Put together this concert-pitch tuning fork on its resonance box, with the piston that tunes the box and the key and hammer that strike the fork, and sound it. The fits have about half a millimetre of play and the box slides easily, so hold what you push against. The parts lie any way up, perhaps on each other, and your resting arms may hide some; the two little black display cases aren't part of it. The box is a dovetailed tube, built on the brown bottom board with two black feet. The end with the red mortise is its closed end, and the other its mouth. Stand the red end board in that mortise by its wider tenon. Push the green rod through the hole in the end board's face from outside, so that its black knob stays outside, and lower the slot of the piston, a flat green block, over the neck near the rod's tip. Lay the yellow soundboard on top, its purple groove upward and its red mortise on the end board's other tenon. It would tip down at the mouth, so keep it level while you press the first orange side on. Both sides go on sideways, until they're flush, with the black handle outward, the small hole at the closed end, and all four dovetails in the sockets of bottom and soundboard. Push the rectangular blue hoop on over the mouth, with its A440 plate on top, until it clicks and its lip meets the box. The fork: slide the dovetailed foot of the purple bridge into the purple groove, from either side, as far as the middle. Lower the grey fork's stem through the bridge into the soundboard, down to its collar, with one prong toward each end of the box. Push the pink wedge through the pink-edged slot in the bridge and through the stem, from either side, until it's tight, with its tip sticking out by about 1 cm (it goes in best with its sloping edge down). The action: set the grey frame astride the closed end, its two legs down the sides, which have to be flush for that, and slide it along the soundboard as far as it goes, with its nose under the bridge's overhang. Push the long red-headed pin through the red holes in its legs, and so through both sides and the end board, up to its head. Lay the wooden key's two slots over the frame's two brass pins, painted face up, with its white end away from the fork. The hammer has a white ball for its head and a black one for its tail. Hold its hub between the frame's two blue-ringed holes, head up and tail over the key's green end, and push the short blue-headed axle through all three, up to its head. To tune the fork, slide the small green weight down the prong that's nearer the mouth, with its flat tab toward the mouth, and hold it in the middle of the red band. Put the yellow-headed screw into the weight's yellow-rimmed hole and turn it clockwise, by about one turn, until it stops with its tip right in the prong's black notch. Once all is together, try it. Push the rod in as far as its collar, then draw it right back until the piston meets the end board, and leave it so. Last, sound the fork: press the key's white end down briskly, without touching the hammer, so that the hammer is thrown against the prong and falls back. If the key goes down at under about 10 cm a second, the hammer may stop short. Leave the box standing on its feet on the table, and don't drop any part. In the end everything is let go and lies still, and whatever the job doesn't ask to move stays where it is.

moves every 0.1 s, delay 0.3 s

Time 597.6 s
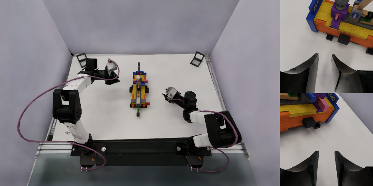C559 R538715382431517570558455568032 L465708404584543533535503406028

R532524486478522508500 L451501526490473508500
R532525485478522508500 L451502528490473507500
R533525485478522508500 L449507527489473507500
R532525484478522508500 L449511525488472507500
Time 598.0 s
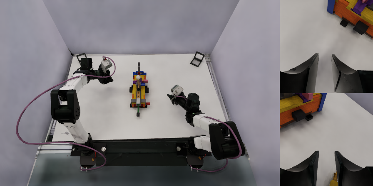C559 R547715380444522580574469560032 L453711409571554546556496417028

R532526483478522508500 L449511525488472508500
R531525482478522508500 L449508525489472508500
R531524483479522508500 L448507525489472508500
R523518487484516506500 L447507524489472508500
